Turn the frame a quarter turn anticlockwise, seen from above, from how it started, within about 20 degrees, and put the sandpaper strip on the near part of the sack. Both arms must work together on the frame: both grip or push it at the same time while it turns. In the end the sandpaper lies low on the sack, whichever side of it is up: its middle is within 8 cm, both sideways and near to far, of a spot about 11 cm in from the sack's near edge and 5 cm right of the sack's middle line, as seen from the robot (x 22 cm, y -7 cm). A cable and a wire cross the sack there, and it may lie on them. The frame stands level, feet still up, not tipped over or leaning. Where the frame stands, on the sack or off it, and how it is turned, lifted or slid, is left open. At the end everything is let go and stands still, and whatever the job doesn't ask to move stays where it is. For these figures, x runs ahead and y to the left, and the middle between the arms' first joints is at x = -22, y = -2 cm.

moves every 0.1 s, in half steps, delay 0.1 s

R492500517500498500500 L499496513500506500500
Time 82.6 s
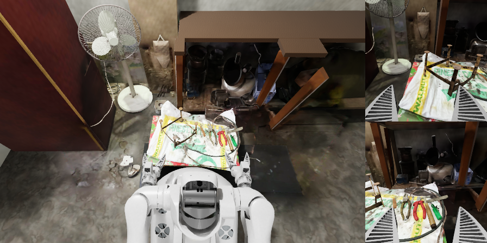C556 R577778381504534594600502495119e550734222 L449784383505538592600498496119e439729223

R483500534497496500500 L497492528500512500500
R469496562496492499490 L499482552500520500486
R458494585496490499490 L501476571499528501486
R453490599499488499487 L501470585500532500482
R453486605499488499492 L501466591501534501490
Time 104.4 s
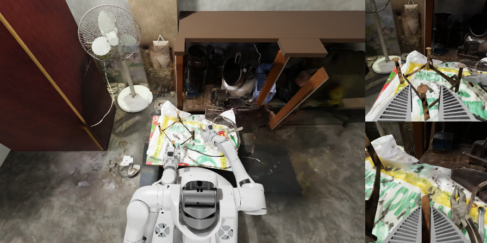C556 R532824451475567570594500534014e574775316 L479781399504546589600501495055e430766260

R506454491
R507442490
R506448491
R504460496
R504478499
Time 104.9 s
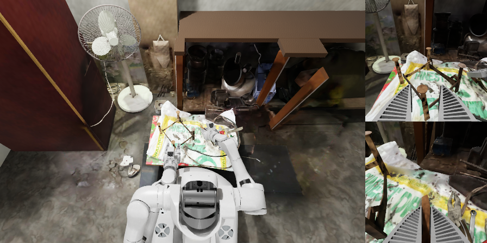C556 R533814449475567570594500534014e573774317 L479781399504546589600501495055e430766260

R504488501e511496506
R503494503e513498504
R507494507
R500496503
hold
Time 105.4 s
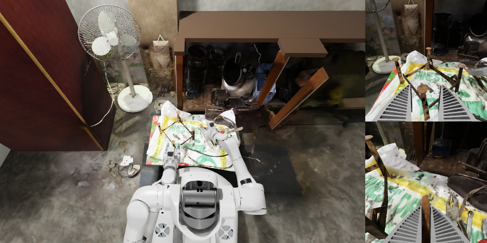C556 R533812449475567570594500534014e573775315 L479781399504546589600501495055e430766260

hold
R497498480500504500500
R494498460500508500500
R488504424499512501500
R486506400499518501500
R485510381497520500500
R482512376497520500500e451506376
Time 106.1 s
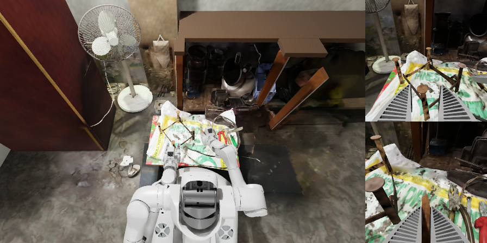C556 R531810435483566573597499524014e566777303 L479781399504546589600501495055e430766260

R476520381496518501500e471498379
R482524393497518503500
R490542431499512501500
R498558465
R506552486
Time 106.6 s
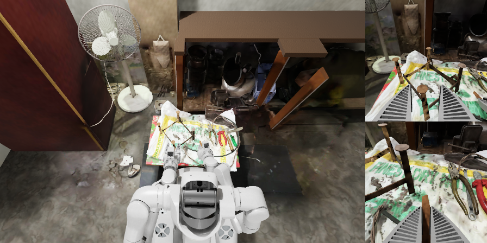C556 R527817412492566574599500510014e560777278 L479781399504546589600501495055e430766260

R501536493
R501520496
R501508499
R500504497
hold
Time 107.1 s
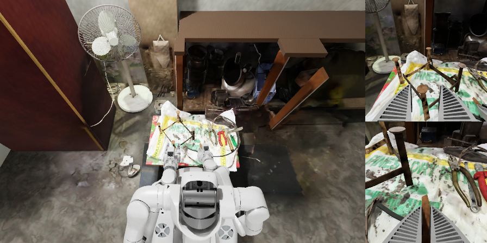C556 R528821412492567574599500510014e563777276 L479781399504546589600501495055e430766260

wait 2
R500502497500500500526
R501500499500500500526
R501482493500500500517
R501462487
R503438480
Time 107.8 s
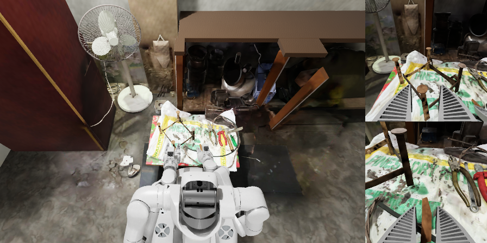C556 R527818410492566574599500511039e561777275 L479781399504546589600501495055e430766260

R507422476
R507430479
R507446484
R506474491
R509488503
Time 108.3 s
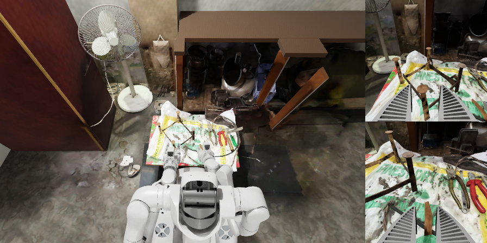C556 R527805405492567574599500511039e555776276 L479781399504546589600501495055e430766260

R506498503
R506498503
R506498503
R506498503
R504500501
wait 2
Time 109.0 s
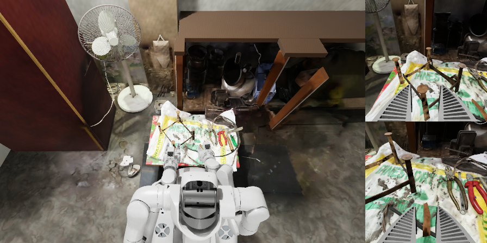C556 R528804406492567574599500510039e555776277 L479781399504546589600501495056e430766260

hold
hold
hold
hold
hold
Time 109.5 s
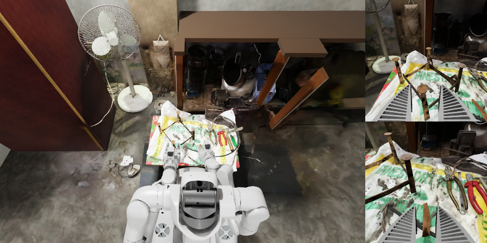C556 R528804406492567574599500510039e555776277 L479781399504546589600501495056e430766260

hold
hold
hold
hold
hold
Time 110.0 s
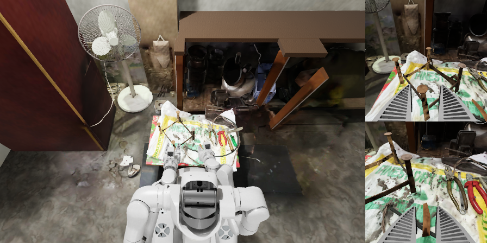C556 R528804406492567574599500510039e555776277 L479781399504546589600501495056e430766260

done
